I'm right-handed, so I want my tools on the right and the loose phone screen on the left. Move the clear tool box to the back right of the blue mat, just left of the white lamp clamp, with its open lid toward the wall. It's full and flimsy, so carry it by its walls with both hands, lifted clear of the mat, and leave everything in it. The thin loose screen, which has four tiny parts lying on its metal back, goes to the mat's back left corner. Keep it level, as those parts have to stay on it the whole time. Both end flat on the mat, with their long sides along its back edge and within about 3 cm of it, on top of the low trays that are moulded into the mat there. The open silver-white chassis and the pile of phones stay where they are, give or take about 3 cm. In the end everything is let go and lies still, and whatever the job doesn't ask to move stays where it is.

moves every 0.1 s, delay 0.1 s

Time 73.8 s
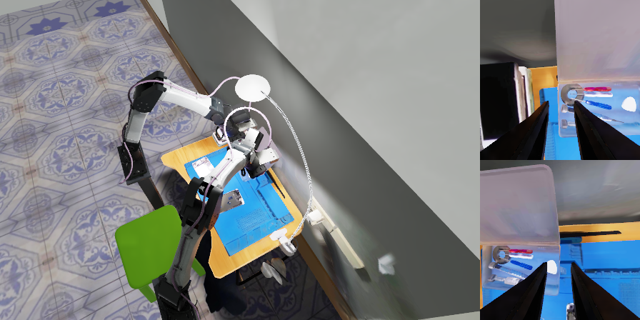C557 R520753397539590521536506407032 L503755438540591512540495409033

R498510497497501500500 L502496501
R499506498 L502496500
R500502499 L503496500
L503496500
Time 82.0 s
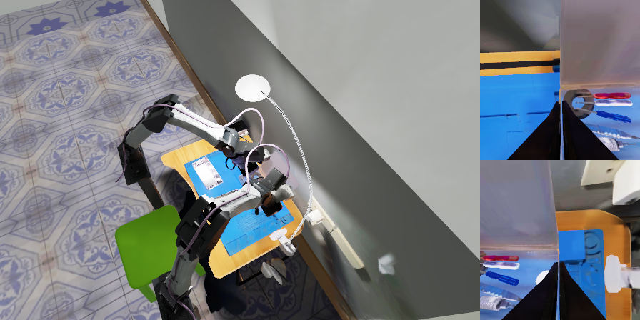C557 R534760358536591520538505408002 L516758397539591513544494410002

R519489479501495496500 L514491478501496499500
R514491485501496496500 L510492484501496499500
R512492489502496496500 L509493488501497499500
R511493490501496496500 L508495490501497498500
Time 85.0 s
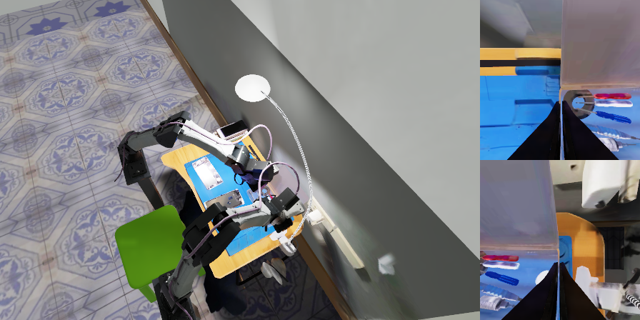C557 R540765349537590521541505409002 L522764388539591515547494412002

R502497500500499499530 L500499501500500500530
R502497500500499499530 L500500501500500500530
R502497500501499499520 L500500501500501500520
R501497501
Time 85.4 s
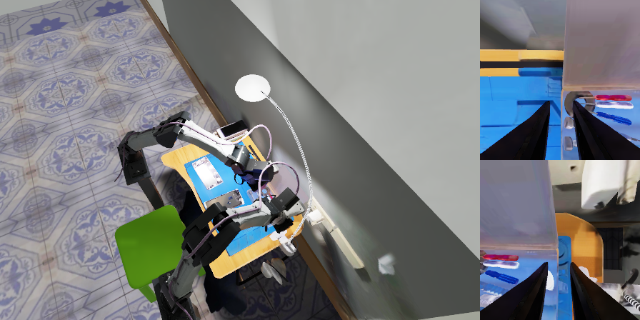C557 R541765348537590521542504409031 L522763389540590518548496413031

R501497502 L499501497
R501497502 L499501497497502501500
R501497502 L499501496497502501500
R503488503502500498500 L502488495496502498500
R505478506504500497500 L505475494495502496500
R506470506504500496500 L506461494495502495500
R507461506505500495500 L507448494495502493500
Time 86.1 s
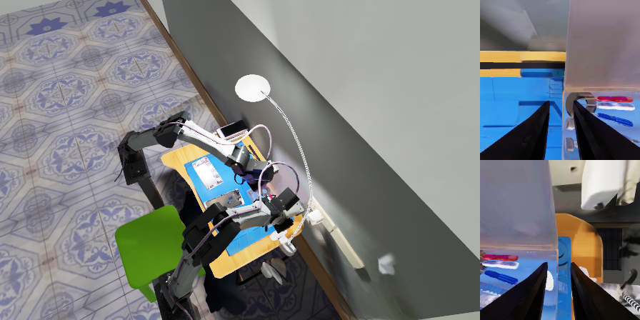C557 R541765348537590521542503409031 L523763389540590518549496413031

R504453506505500495500 L500441491494502493505
R500448505505500495500 L491439489494503494505
R492448501505500496500 L477445484495503496513
R484452497504500497500 L466455478495504498511
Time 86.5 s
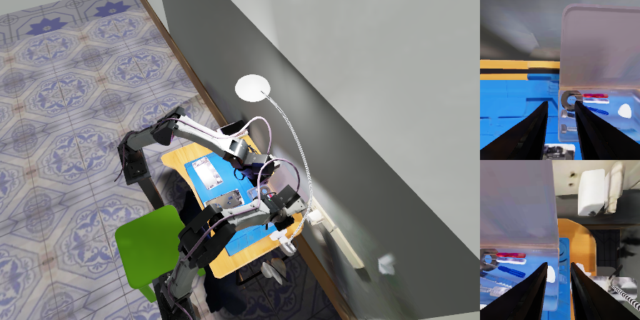C557 R541757348540589522542504409031 L523749388546587516548491413040

R483462497504500498500 L466471480496504501506
R476473491502500500500 L464485480496504503516
R472482486 L462493481496503503516
R467484482500501502500 L455497481496503504509
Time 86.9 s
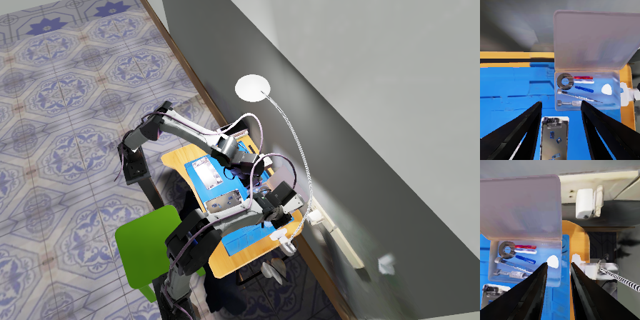C557 R535749346541588523543504410031 L512745382543589515546493412061

R475483488 L467491482496503501500
R477478487 L471488480495503500516
R477477483503501500500 L470491480495502500516
R471477476 L462496480496502502509
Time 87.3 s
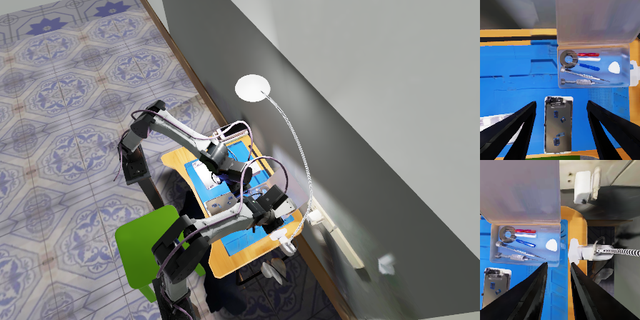C557 R528747341540589522543503410031 L501746377540591515545495411076

R478479482503501500500 L469496482496502502500
R480479481503501500500 L472502484496502502510
R481481477 L473509488497501503510
R478482473 L470514489498501505506
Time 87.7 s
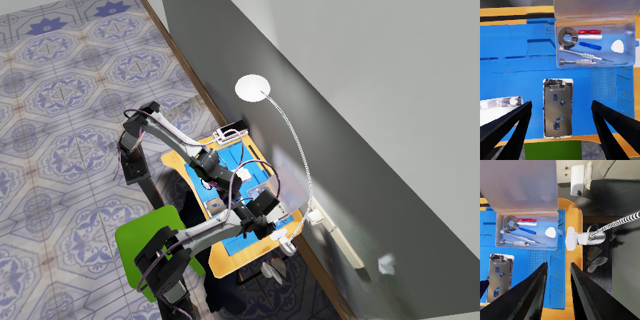C557 R521742334540589522542503409031 L491750373536592515544498410085

R480480474 L476514488497502504500
R482482479 L482511489496502502500
R485486483502498501500 L487511492496501502500
R487490488502498502500 L491510495496501502500
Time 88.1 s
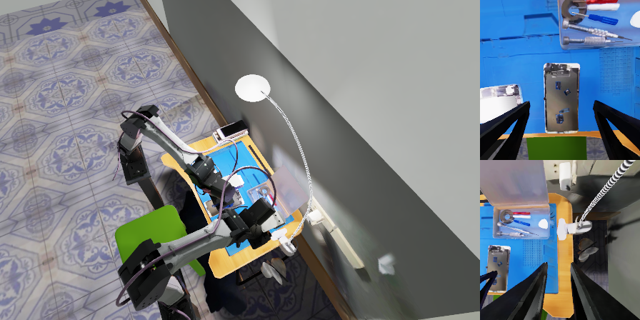C557 R518738326542588520541502409031 L485756371533593517543501410086

R490492492502498502500 L494508494496501501500
R492493494503498502500 L493510495497501502500
R493493496503498501500 L492511496498502503500
R493495498503499501500 L493509496498502503500
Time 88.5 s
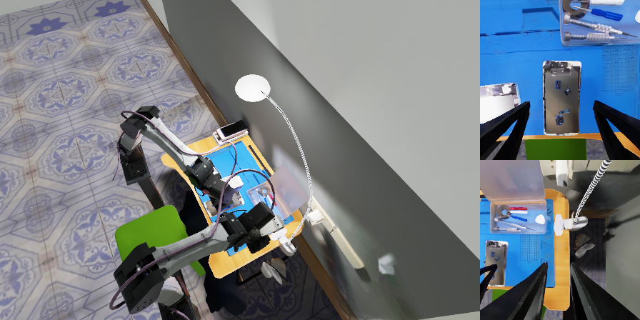C557 R517737323540589520541501409031 L486757371534593516544500410086

R492498500503499502500 L493509497498502503500
R492501500502499503500 L492510498498502504500
R493500500502499503500 L492510498498502504500
R494499501502499502500 L492510498498502504500
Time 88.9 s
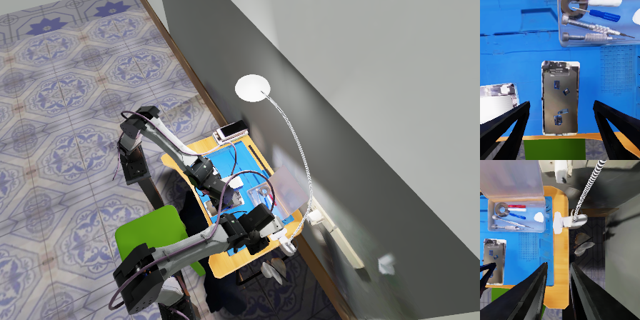C557 R516738323540590519541501409031 L486757370534593516544499410086

R494499501503499502500 L492510498498502504500
R495498502503499502500 L492510498498502504500
R495498502503499502500 L491510498498502504500
R496497502503499501500 L491510498498502504500
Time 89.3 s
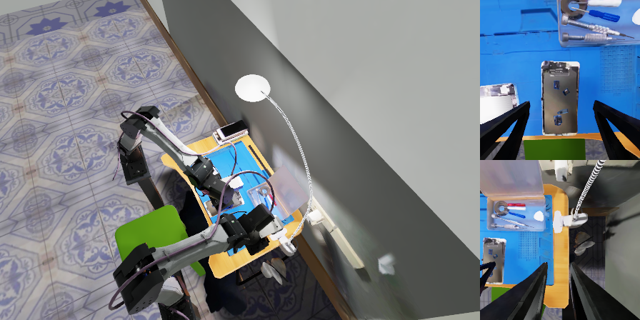C557 R516738323539590519541501409031 L486757370534593516544499410086

R496497502503499501500 L492508498498502504500
R496497502503499501500 L494505496498502503500
R496497502503499501500 L495505496498502503500
R496497502503499502500 L495505496498502503500
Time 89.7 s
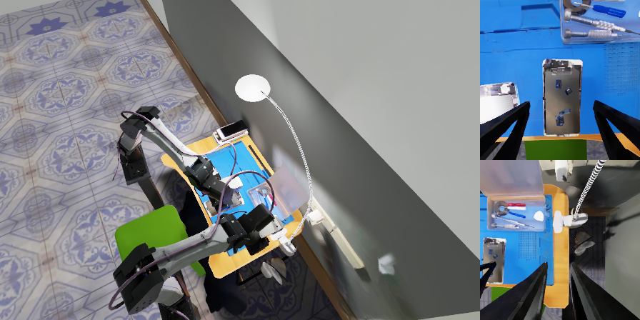C557 R515738323539590519542501409031 L485758371533593516544500410086

R496497501 L495505496498502503500
R497497501 L495505496498502503500
R497497501 L495504496498502503500
R498497501 L495504496498502503500
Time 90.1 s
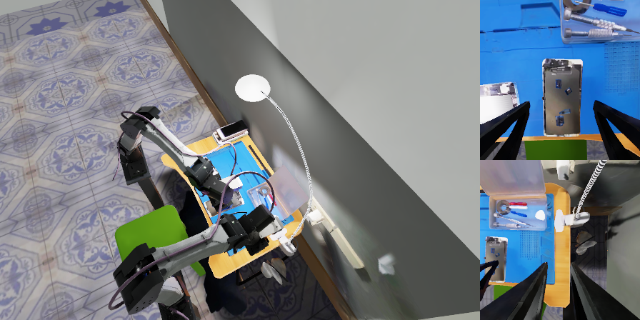C557 R515739323538590520542503409031 L485758371533593516544500410086

R498497501 L496503497498501502500
R498497501 L496503498
R498497500 L496503499
R498497500 L496502499
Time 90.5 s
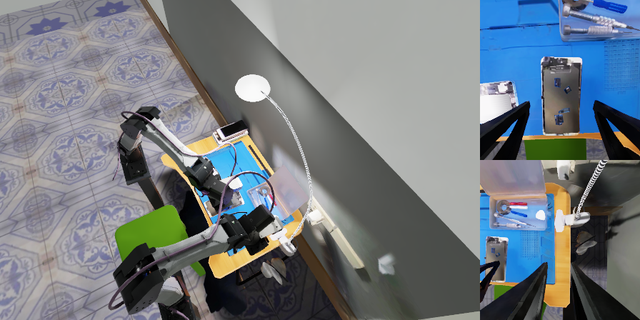C557 R515739323537590521542503409031 L484759370532594515543500410086

R498497500 L497502499
R498497500 L497501498
R499497500 L497501498
R499497500 L498501498
R499497500 L498501498
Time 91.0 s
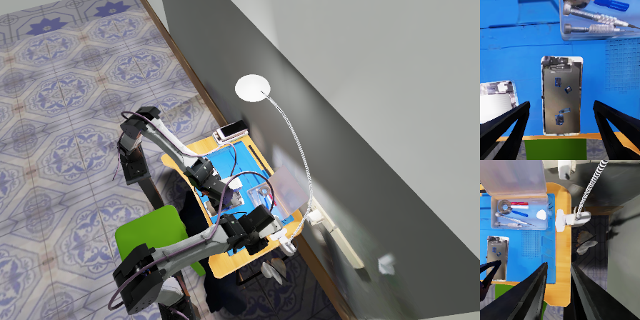C557 R515738323537590521542504410031 L484759370532594515543500410086

R500498500 L498501498
R500498500 L497501498
R500498500 L497501498
R500498500 L498501499
R500498500 L498501499
R500498500 L498501499
L498501499
